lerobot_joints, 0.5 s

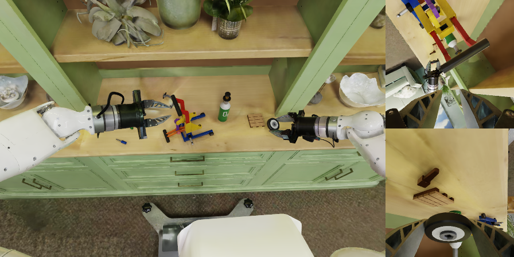R joints -48 -21 31 -68 -131 1 -57, 510 -298 75, 42 69 -60, -86 51 -2, 56. L joints -47 -33 75 -97 115 41 29, 471 118 253, 32 -88 -36, 85 10 51, 23. Camera 85 53 809, 50 -2 -87, -5 -100 0
{"right_j1.pos": -47.7, "right_j2.pos": -20.5, "right_j3.pos": 31.4, "right_j4.pos": -68.0, "right_j5.pos": -131.5, "right_j6.pos": 1.0, "right_j7.pos": -57.3, "right_grip.pos": 64, "left_j1.pos": -46.7, "left_j2.pos": -32.7, "left_j3.pos": 74.9, "left_j4.pos": -97.4, "left_j5.pos": 115.4, "left_j6.pos": 40.9, "left_j7.pos": 29.0, "left_grip.pos": 27}

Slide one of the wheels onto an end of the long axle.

{"right_j1.pos": -45.1, "right_j2.pos": -31.5, "right_j3.pos": 32.2, "right_j4.pos": -53.3, "right_j5.pos": -131.3, "right_j6.pos": 15.9, "right_j7.pos": -68.5, "right_grip.pos": 17, "left_j1.pos": -50.4, "left_j2.pos": -30.6, "left_j3.pos": 72.7, "left_j4.pos": -111.8, "left_j5.pos": 139.9, "left_j6.pos": 32.4, "left_j7.pos": 8.8, "left_grip.pos": 27}
